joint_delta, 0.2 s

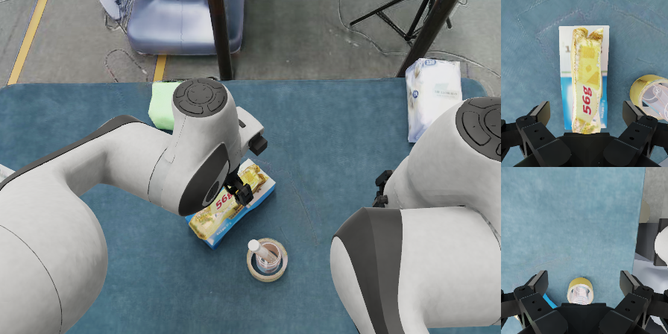R joints 0 -40 1 -153 -1 112 45, 330 -251 308, -2 -3 -100, -100 -1 2, 85. L joints -21 6 -5 -131 0 137 -25, 471 15 170, 0 0 -100, -73 -69 0, 85. Camera 207 -53 880, 39 2 -92, -2 -100 -3

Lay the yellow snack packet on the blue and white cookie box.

done
